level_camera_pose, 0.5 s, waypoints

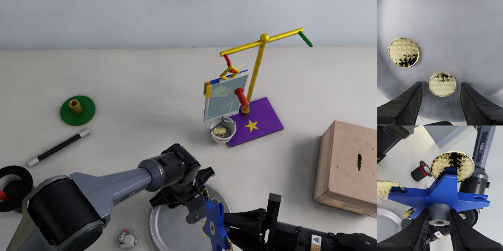R 62 618 125, -95 14 27, 5 -80 59, 24. L -21 842 244, 0 100 0, -87 0 -49, 45. Camera 862, -1 88 47, 100 1 0
R515654281405514527505420559024 L495711311500600500413500451045

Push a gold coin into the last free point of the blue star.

R515655281405514527505420559012 L495712311500600500413500451045
